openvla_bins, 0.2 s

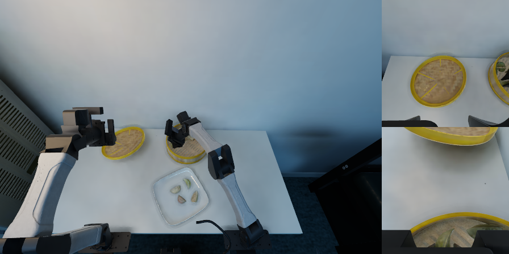R -96 110 1010, -68 46 57, 2 -77 64, 26. L -359 54 710, -4 -16 99, 100 -1 4, 74. Camera 893, 3 -63 -77

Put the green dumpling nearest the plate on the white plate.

129 116 113 134 127 131 70 128 128 128 128 128 128 254
